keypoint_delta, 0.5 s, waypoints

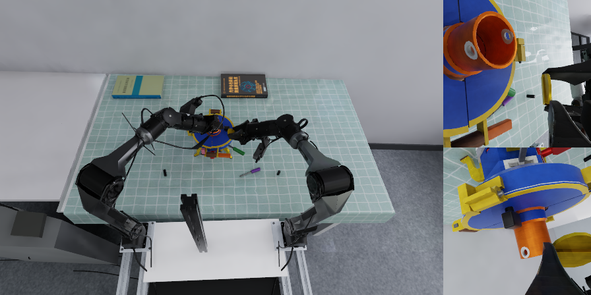R 61 752 527, -80 54 26, -43 -23 -87, 39. L -4 705 521, 73 61 30, 67 -73 -14, 20. Camera 968, 1 85 52, 100 -2 0

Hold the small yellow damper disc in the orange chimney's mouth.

R500497499483490467517508535 L503502501498504501504497500
